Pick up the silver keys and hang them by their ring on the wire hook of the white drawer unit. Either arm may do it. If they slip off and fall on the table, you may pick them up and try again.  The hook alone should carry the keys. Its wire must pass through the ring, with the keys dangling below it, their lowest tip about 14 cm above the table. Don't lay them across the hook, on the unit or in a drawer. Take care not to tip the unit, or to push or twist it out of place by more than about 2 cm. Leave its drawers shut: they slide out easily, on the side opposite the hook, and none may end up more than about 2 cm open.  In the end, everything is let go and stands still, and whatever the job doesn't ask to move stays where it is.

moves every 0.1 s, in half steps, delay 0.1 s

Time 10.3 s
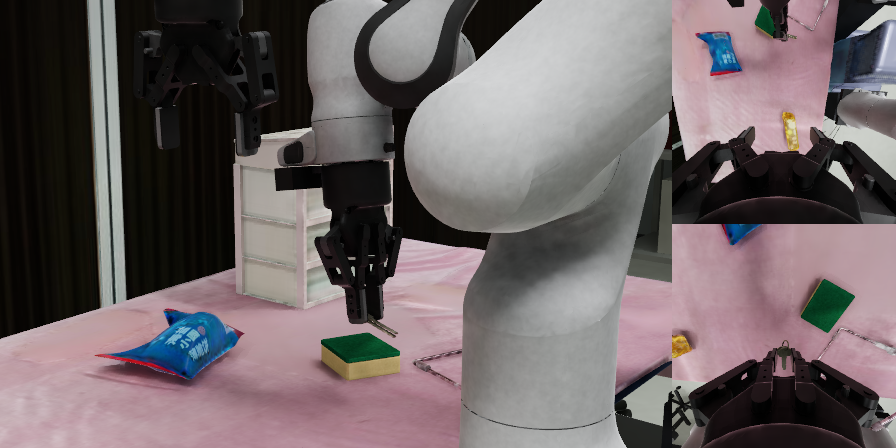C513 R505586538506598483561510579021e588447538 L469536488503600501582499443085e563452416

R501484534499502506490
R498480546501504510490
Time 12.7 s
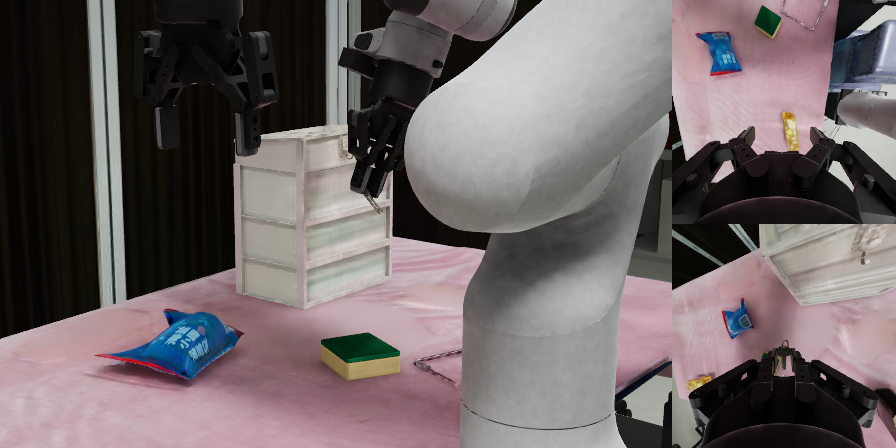C513 R506563603467593485565534568021e602445545 L469536488503600501582499443085e563452416

R501484532497502506490
R502480544497502510490
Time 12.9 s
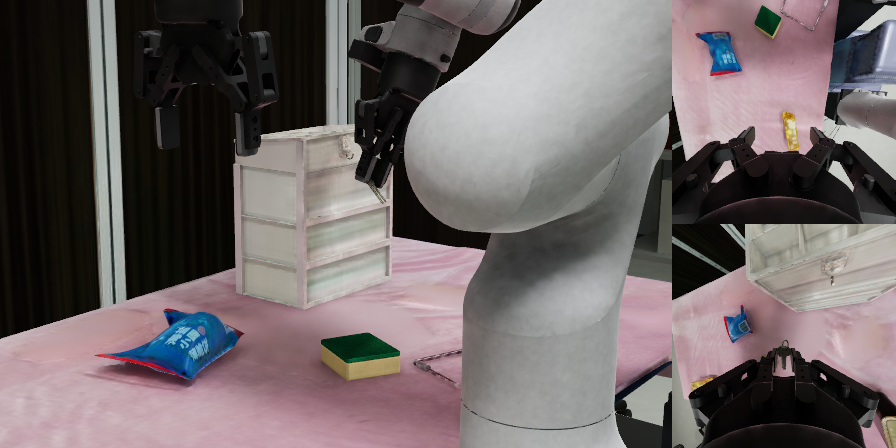C513 R507562607464592485565536567021e602445546 L469536488503600501582499443085e563452416

R512472569499504512490
R508482543497502508490
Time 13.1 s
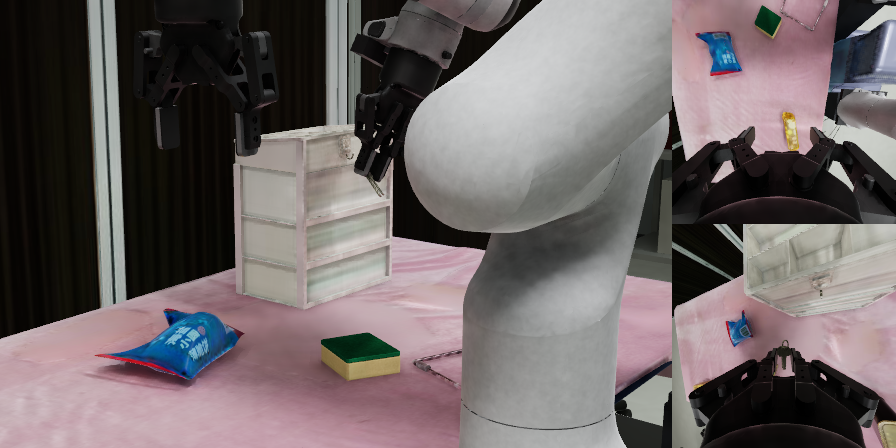C513 R508560613461591486564538566021e602445547 L469536488503600501582499443085e563452416

R498486526497500506490
R495488528497500506490
